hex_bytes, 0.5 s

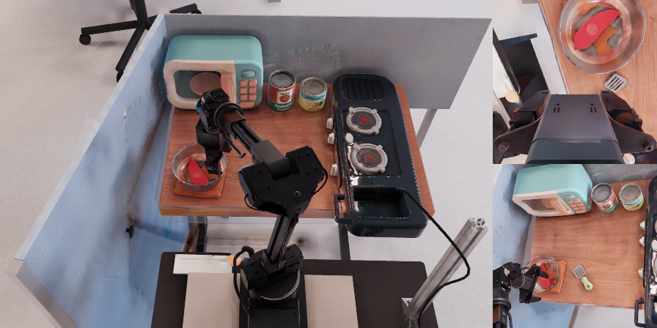R -54 748 587, 1 100 0, 28 0 96, 55. Camera 889, 0 79 61, 100 0 0

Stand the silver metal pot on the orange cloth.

done
